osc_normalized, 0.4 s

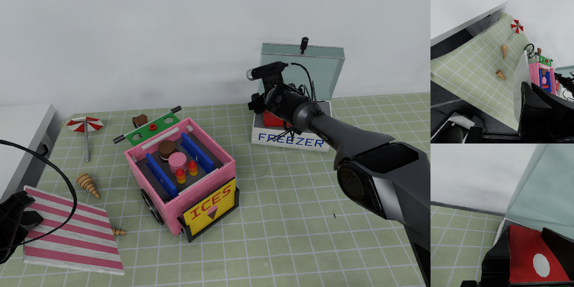R 640 -134 83, 78 -5 -62, 10 -97 21, 70. L 206 305 225, 69 -3 -72, 51 -68 53, 5. Camera 17 9 606, 66 3 -75, 0 -100 -5

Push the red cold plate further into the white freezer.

[-0.021, -0.069, 0.013, 0.000, 0.000, 0.000, -0.40, 0.000, 0.000, 0.000, 0.000, 0.000, 0.000, 1.00]
